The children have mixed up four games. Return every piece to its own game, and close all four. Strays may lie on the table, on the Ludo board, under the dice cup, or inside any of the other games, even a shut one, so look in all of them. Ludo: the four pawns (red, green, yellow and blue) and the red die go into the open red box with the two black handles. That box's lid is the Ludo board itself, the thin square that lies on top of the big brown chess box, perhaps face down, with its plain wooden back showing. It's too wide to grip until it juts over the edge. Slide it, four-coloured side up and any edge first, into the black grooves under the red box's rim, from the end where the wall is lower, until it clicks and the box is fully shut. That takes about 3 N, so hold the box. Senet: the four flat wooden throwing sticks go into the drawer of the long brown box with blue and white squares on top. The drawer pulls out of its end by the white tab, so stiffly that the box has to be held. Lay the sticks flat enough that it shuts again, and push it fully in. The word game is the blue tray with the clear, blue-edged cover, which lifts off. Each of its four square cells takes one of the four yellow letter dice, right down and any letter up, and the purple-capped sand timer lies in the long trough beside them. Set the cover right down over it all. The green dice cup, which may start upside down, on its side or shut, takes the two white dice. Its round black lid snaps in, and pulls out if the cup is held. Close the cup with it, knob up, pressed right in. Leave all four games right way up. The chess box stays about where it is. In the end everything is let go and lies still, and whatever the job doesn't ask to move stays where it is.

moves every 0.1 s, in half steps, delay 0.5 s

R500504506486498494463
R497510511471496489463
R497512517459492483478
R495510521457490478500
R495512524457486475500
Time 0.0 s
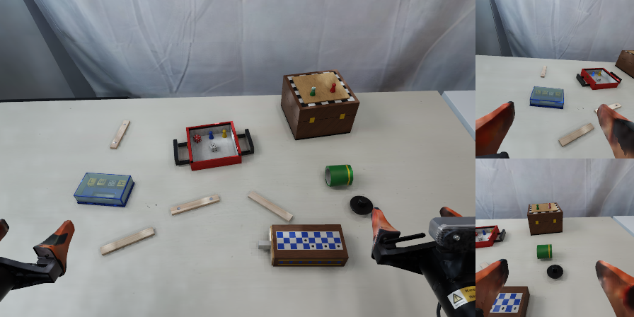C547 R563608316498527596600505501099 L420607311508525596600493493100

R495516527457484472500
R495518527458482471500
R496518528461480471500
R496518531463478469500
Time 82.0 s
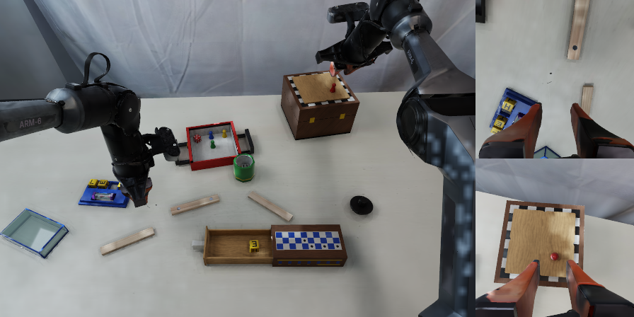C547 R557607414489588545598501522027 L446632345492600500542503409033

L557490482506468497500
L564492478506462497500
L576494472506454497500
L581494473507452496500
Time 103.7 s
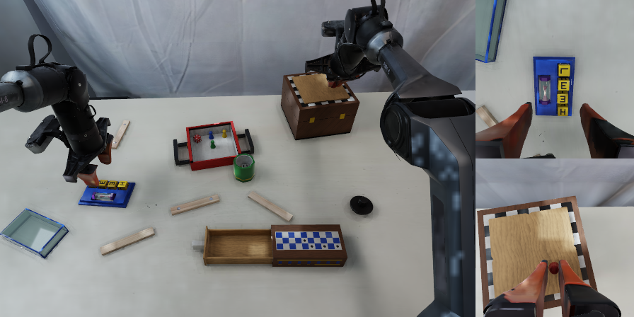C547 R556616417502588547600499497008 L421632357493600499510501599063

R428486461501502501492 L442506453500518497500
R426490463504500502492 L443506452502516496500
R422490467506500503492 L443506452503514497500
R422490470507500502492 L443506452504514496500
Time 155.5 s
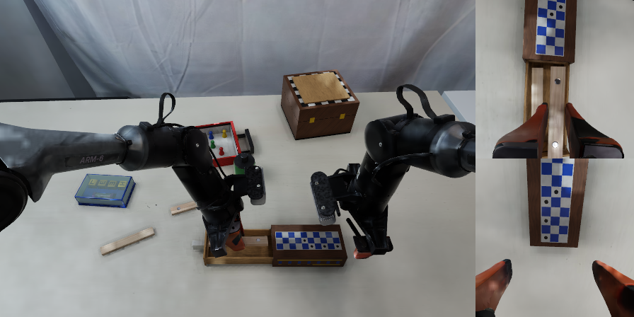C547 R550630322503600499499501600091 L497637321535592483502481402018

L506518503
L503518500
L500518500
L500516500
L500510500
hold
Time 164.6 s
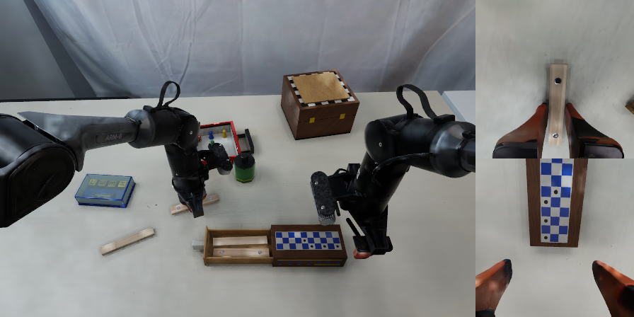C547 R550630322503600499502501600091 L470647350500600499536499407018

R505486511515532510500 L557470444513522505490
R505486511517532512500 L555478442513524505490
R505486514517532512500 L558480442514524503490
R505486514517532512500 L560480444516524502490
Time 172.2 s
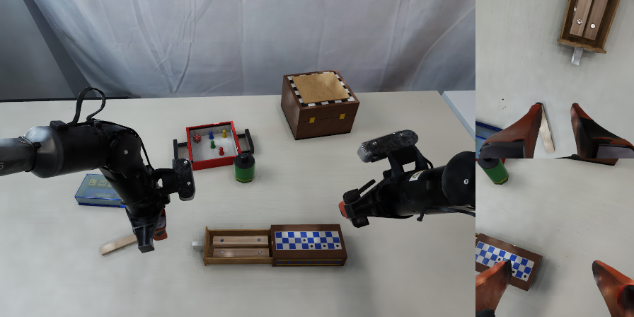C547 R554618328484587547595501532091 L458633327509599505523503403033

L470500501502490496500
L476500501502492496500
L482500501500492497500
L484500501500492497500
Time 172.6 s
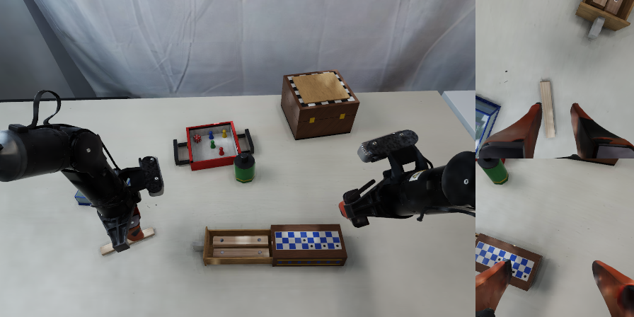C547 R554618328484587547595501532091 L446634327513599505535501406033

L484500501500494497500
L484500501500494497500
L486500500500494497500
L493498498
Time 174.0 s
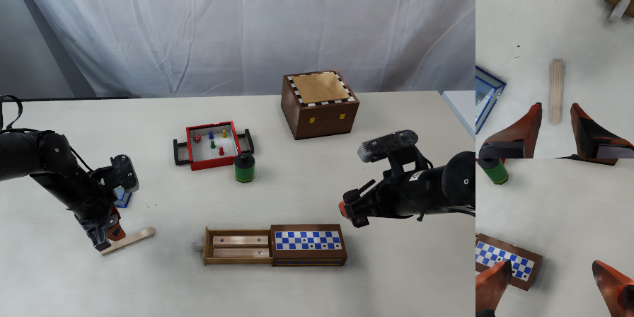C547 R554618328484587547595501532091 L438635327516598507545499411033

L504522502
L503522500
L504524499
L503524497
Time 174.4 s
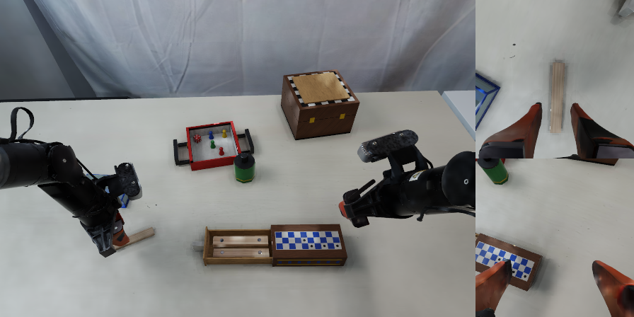C547 R554618328484587547595501532091 L438641328516598508546499411033

L504524499
L504524499
L503518497
L504512496
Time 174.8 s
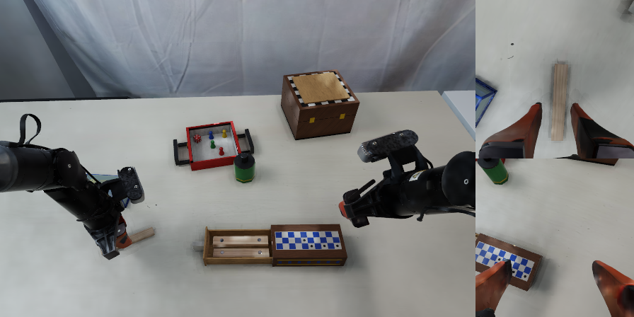C547 R554618328484587547595501532091 L438644328516598508546500411033

L504508496
L504506496
L504506496
L504506496
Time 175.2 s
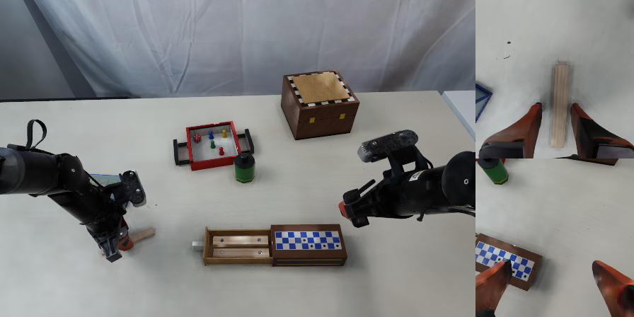C547 R554618328484587547595501532091 L438647329516598508546500411033

L503504497
hold
hold
hold
hold
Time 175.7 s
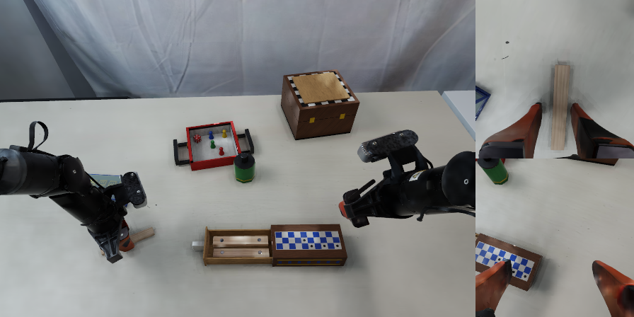C547 R554618328484587547595501532091 L438648328516598508546500411033

L500500500500500500466
L500500500500500500466
L500500500500500500482
L500500500500500500484
L500500500500500500484
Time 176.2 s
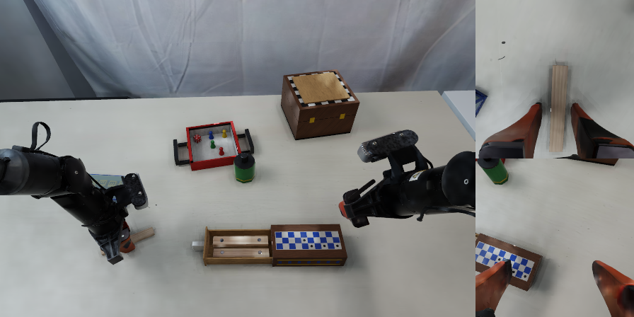C547 R554618328484587547595501532091 L438648328516598507545499411033

L500500500500500500484
hold
hold
hold
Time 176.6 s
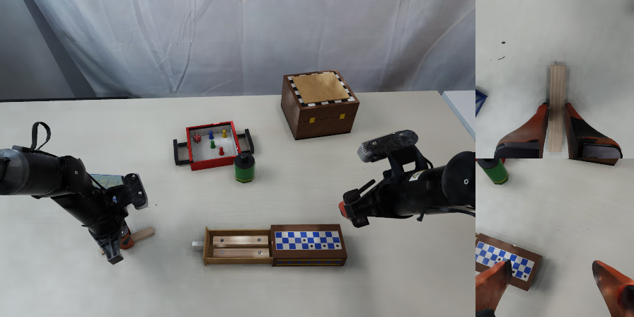C547 R554618328484587547595501532091 L438648328516598507545499411017

hold
L501466499
L503430497
L530426497497508500490
L555440492494516500490
L568458488493520498490
L575470487490520498490
L580478488490520498490
L582486488490520498490
L554492490492514500490
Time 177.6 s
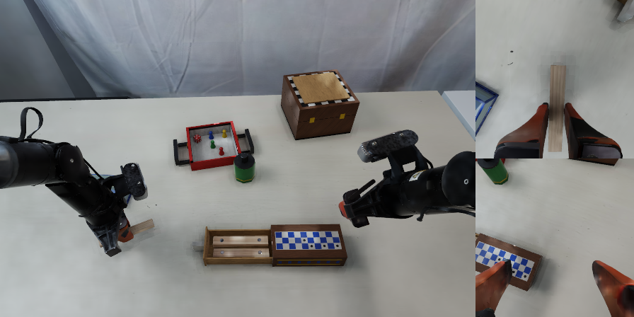C547 R554618328484587547595501532091 L441640328516598506543499410017

L557492490493512498490
L567490489492512500490
L582486488490516498490
L558488492493510498490
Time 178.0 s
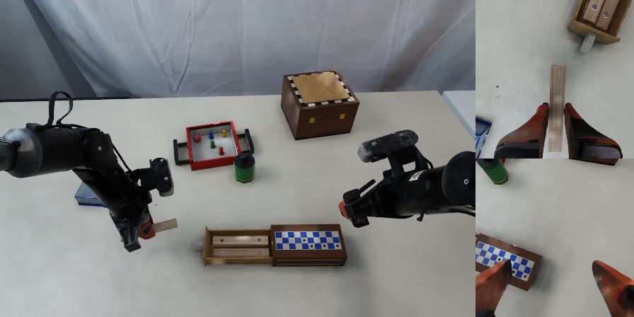C547 R554618328484587547595501532091 L454636327518598500530495405017

L560488490493510498490
L567488489493510498490
L581486487493512498490
L558490489493508498490
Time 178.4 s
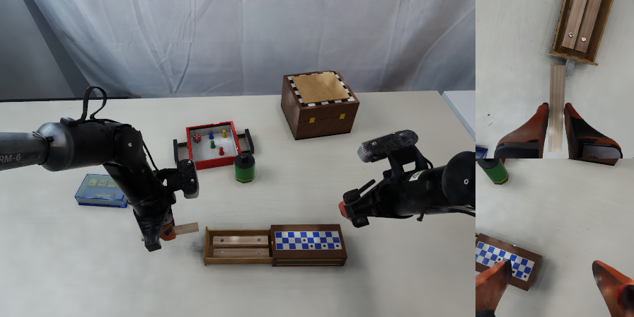C547 R554618328484587547595501532091 L465635326517598495521491403017

L555490489494508497490
L557490490494508497490
L558488492496508498490
L554488490496506498490
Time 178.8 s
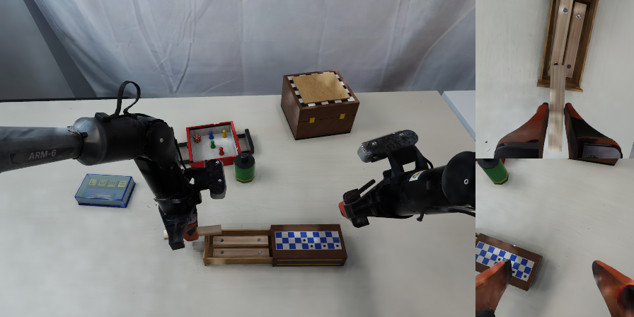C547 R554618328484587547595501532091 L476634325517598490513488402017

L540490493496504498490
L528498495
L521506496
L518508496497500500490
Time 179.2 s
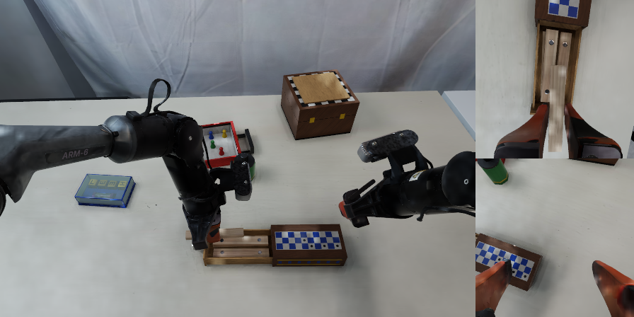C547 R554618328484587547595501532091 L486634324517598487506486401017

L517508498
L517506500
L517506500499500496490
L518506502
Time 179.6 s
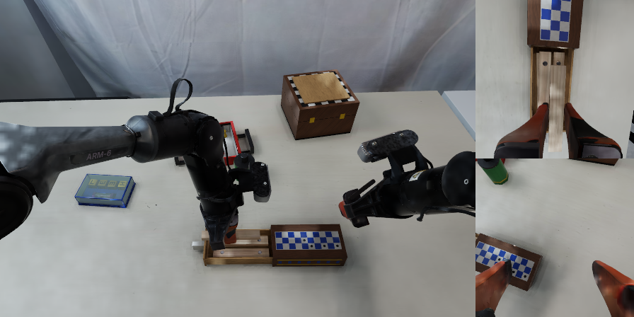C547 R554618328484587547595501532091 L493634323517597485503484401017

L514502503
L511498503
L510494505
L507494504
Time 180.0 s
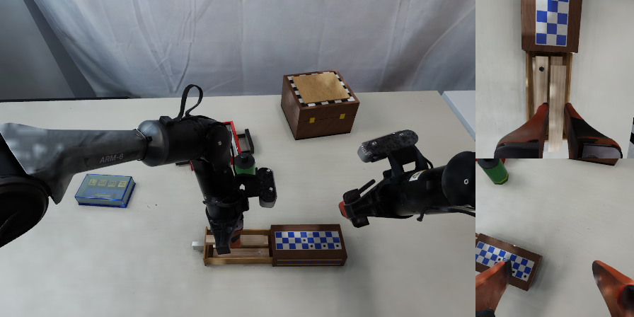C547 R554618328484587547595501532091 L495636322516597483502482402017

L507494504
L507494504
L507494504
L503496503
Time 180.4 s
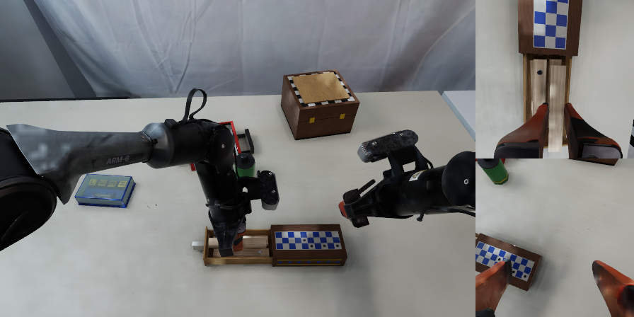C547 R554618328484587547595501532091 L496638321516597482502481402017

hold
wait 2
L500506500
L500514500500500497490
L499518499
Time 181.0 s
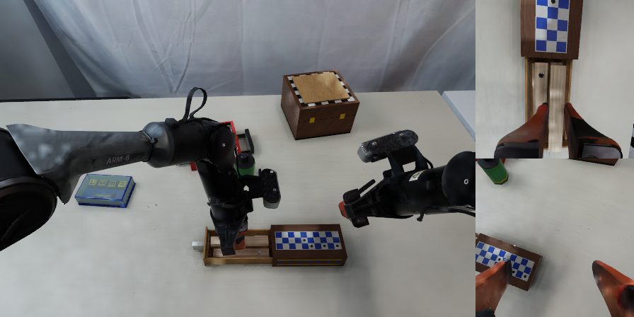C547 R554618328484587547595501532091 L497637322518597482502482402017

L497524497
L496526496
L496526496
L493522496
L493516496
L493510496
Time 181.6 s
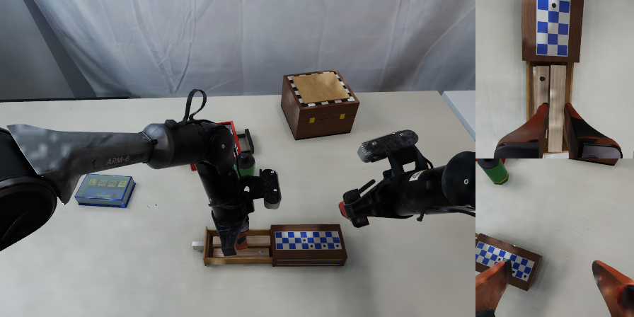C547 R554618328484587547595501532091 L498638322520597483501483401017

L493508496
L493508496
L495508494
L496506496
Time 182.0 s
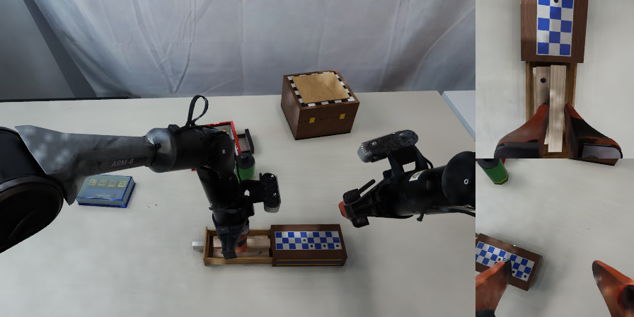C547 R554618328484587547595501532091 L498641322520597483501483401017

L497504497499500501514
L499502499500500500507
hold
hold
hold
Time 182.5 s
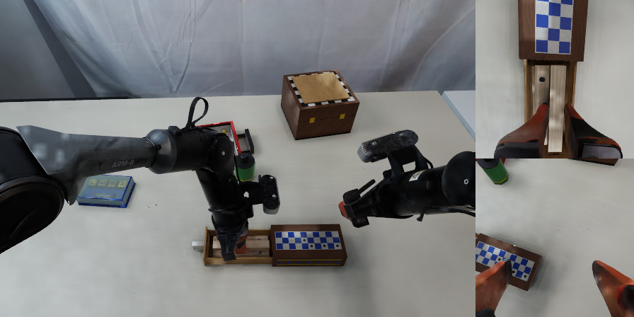C547 R554618328484587547595501532091 L497641322519597483501482402017

hold
hold
hold
hold
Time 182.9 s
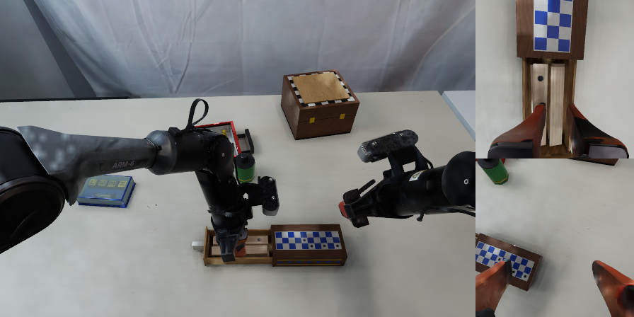C547 R554618328484587547595501532091 L497642321519597483501482402024

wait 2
R497504500494512505500 L500470500
R494508497488522514500 L499442499
R492510494484532521500 L479426504504500499500
R489514494480536522500 L456422506508500500500
R490510495483526516500 L460446507507498502500
R492508497483522514500 L442480508510498505500
R492508497484522512500 L423506509514498506500
R492508497484522512500 L420514512517498506500
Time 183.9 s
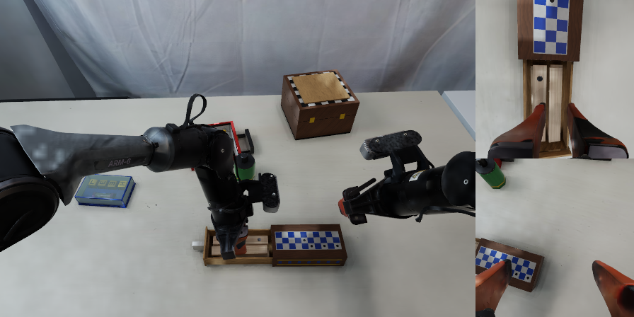C547 R554618328483587547597506524091 L497638321520596483501482402023

R489510497481528515500 L420514520520500503509
R489512497480532516500 L419512522523500503509
R492510497484524512500 L440508518518500502505
R490510495483526511500 L467502515511500500500
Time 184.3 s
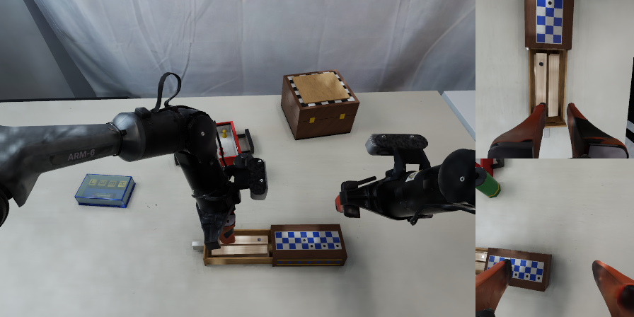C547 R552619327481589543598517506091 L490630321520597487501487401023

R489510494478530512500 L488496511506500500500
R487512495476538515500 L494496508
R489514494476540515500 L496496507
R489514494474540513500 L496496507
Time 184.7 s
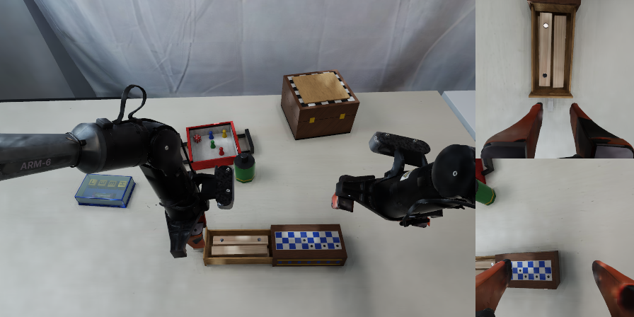C547 R550621327480590538596526488091 L477633322518598496501495400031

R489514494474540513500 L496496507
R489514494473540512500 L497498506
R489514491474540511500
R489514491473542509500
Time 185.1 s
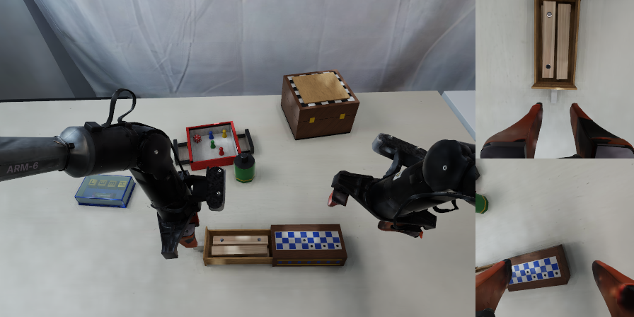C547 R549623326479592532589532467091 L475633323518598498501498400032

R489514491473542509500
R490514493473542506500
R490514493473542506500
R489514491473542503500
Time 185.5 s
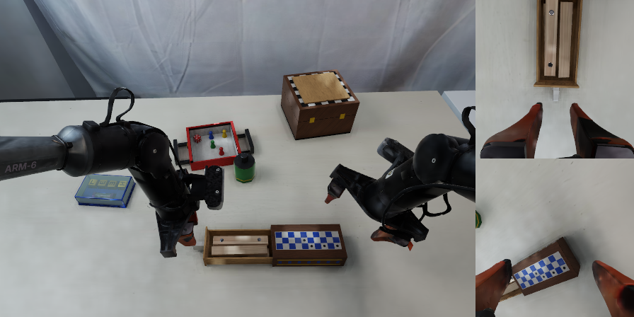C547 R547625325477594525575533443091 L474633324518598499501499400032

R489514491473542503500
R490514490472542502500
R490514490473542501500
R490514490475544499500
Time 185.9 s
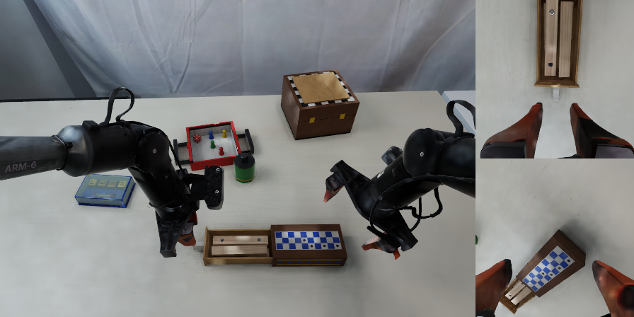C547 R545627325477596518556528422091 L474633324518598499501499400032

R490516490473544498500
R490514490473542498500
R493514490475540496500
R495510491482526495500
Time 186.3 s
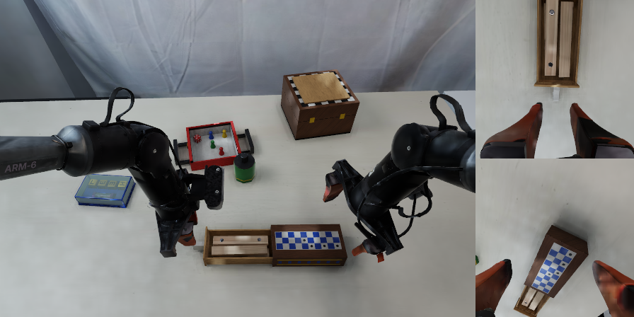C547 R543628325477597511533518407091 L474633324518598499501499400032

R499506493489512497500
R500504494493502496500
R502502496494498497500
R502502496494496497500
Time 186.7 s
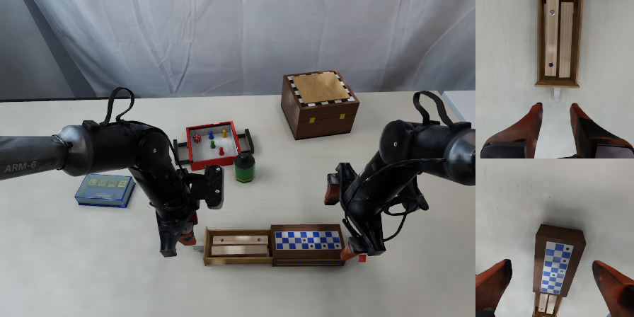C547 R541630324478597504508506401091 L474633324518598499501499400032

R502502496494496497500
R502502496
hold
hold
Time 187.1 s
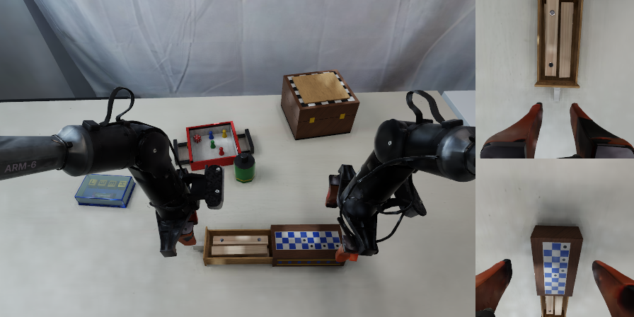C547 R541631324479598502499502400091 L474633324518598499501499400032

hold
hold
R496522501 L503522500
R494540503 L503538500
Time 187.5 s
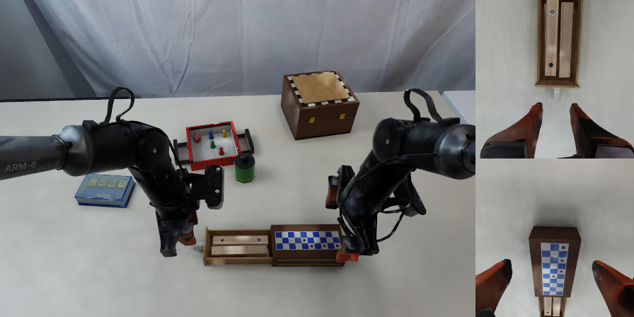C547 R541631323480598500500500400091 L474633324518598499501499400032

R494548503 L503550500
R494542503 L502548493
R494536500 L502542490
R494530500 L502536490
R494528500 L502532490
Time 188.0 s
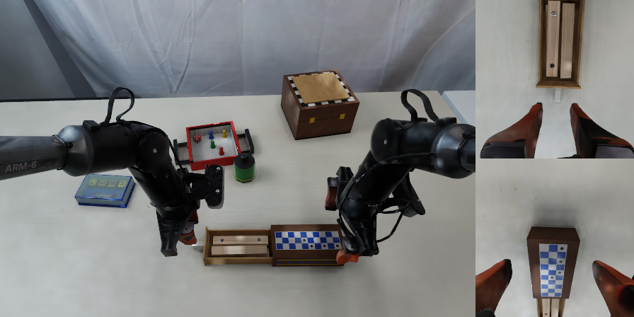C547 R541633323480598498501498400091 L475633325518598500502500400032

R496524498 L502530490
R496524498 L500530489
R496522498 L502530487
R494522497 L502530487
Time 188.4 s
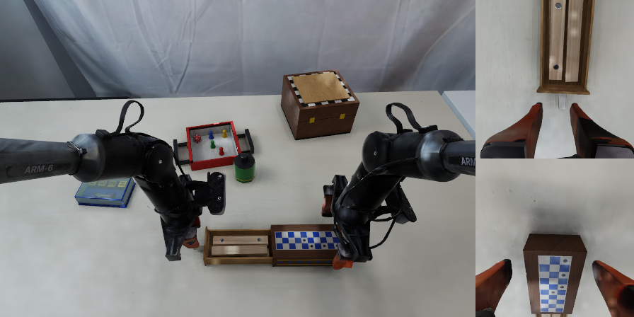C547 R540639323481598498501498400091 L475639326518598501502501400032

R497518497 L502524487
R497512497 L500518486
R499508496 L500512486
R499506496 L500512486
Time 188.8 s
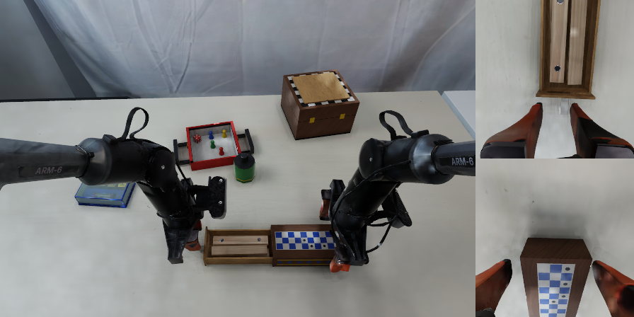C547 R540642324481598498501498400091 L475642326518598501502501400032

R500506497 L500512486
R500506497 L500510486
R499504499 L499508487
L499506493
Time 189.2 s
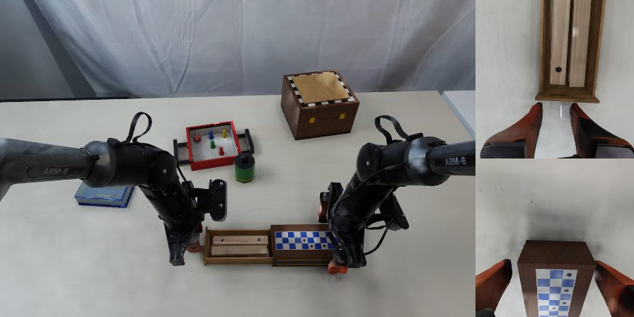C547 R540644324481598498501499400091 L475644326518598501502501400032

L499504496
hold
hold
hold
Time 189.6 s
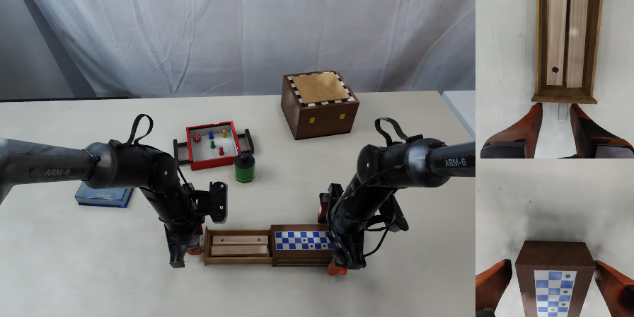C547 R539645323481598499501499400091 L475645325518598500502500400032

hold
R500500500501500501460 L500500500500498500468
R500500500501500501460 L500500500500498500468
R500500500500500500460 L500500500500498500483
R500498500500500500460 L501498501500498500491
R500498500500500500460 L500498500500498500491
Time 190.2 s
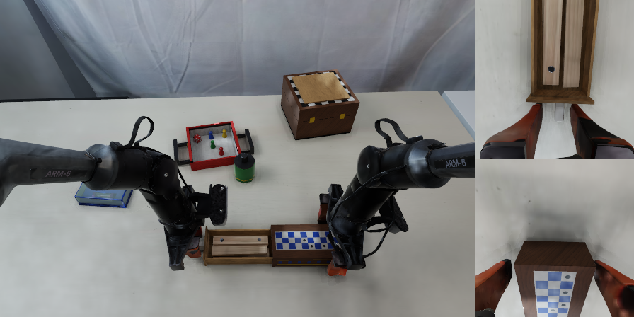C547 R539645323480598499501499400091 L475646324518598499502499400032

R500498500500500500460 L500500500500498500491
hold
hold
hold
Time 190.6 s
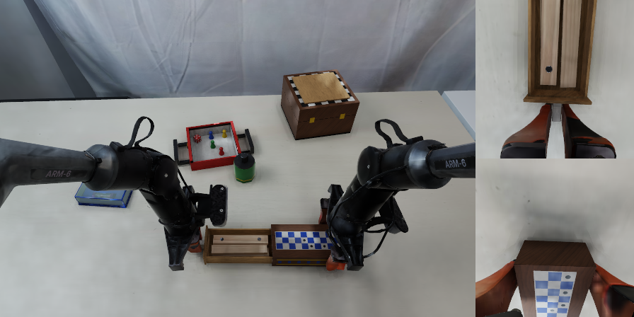C547 R539645323480598499501499400070 L475646324518598499501499400010

hold
L523498501
L545498501
L564498500
L571498499
L571498502
L571498502
L571498502
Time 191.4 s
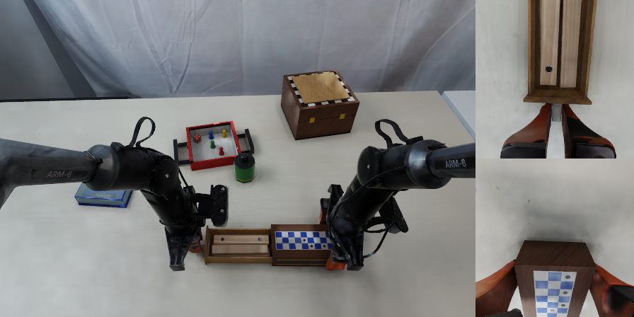C547 R539645323480598499501499400070 L476646324517598500501499400010

L568498502
L565498502
L555498503
L547500503
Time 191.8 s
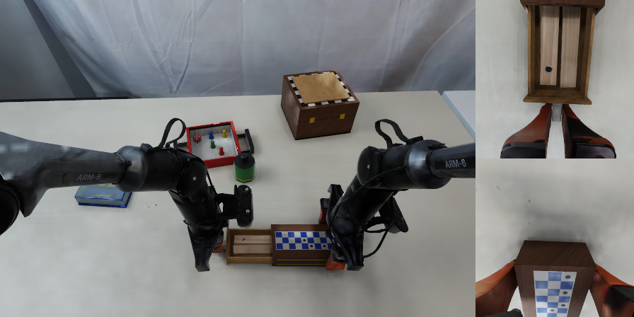C547 R539645323480598499501500400070 L487646324517598500501500400010

L530500502
L524500502
L523500503
L523500503
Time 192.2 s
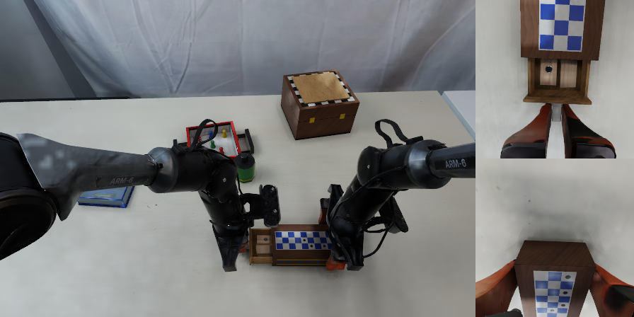C547 R539645323480598499501500400070 L498646324517598500501500400010

L523500503
L523500503
L521500505
L520500503
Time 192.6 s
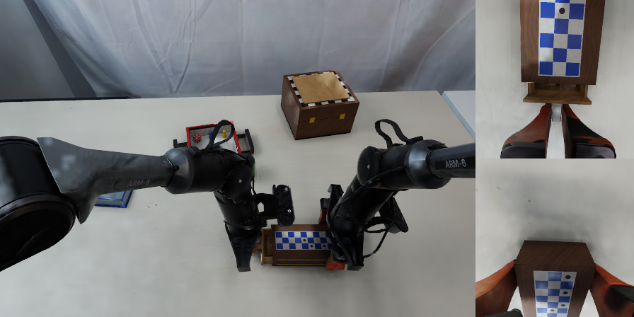C547 R539645323480598499501500400070 L503646324517599500501500400010

L513500505
L510500505
L508500503
L508500503
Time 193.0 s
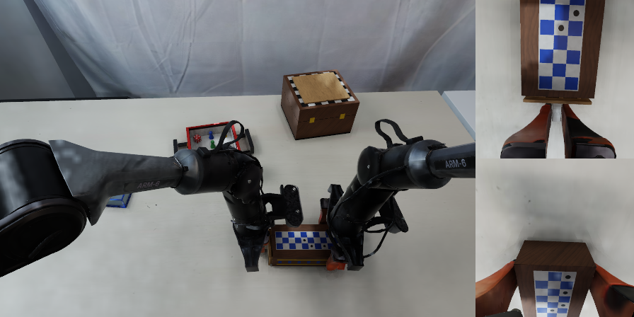C547 R539645323480598499501500400070 L506646324517599500501500400010

L508500503
L508500503
L508500503
L508500503
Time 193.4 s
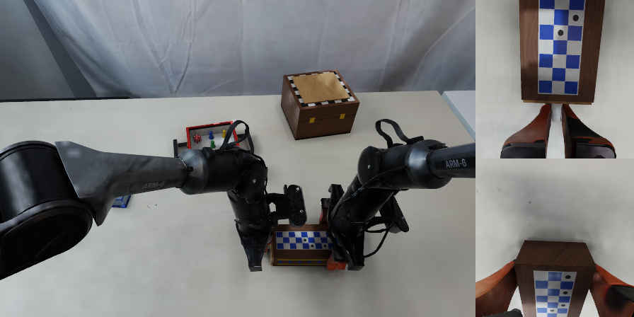C547 R540645323480598499501500400070 L507646324516599500501500400010

R500500500500500500521 L507500504499498496521
R500500500500500500521 L507500504499498496521
R500500500500500500516 L507500504500498497515
L503496503
L500496503
L500496503
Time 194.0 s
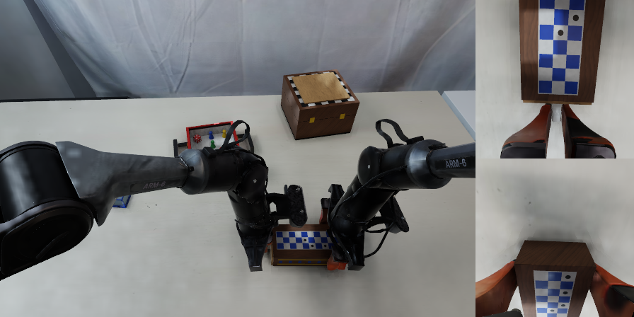C547 R540645323480598499501500400071 L507646324516599500501499400012

L499498501
R503470500 L496462501
R507436499 L492430500
R512420524510500499500 L476416515501490501500
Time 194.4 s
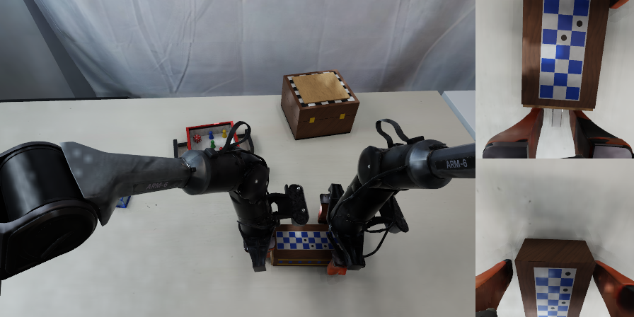C547 R539645323480598500500500400089 L508646324517598499504499400029

R517422547520500495500 L460420530500476503500
R521448571529502492500 L451452544498464504500
R520472583531502492500 L448480547498460507500
R519488578529502492500 L456494541500464506500
R519492587531502492500 L459498538498466504500
R519496592531502492500 L459498538498466504500
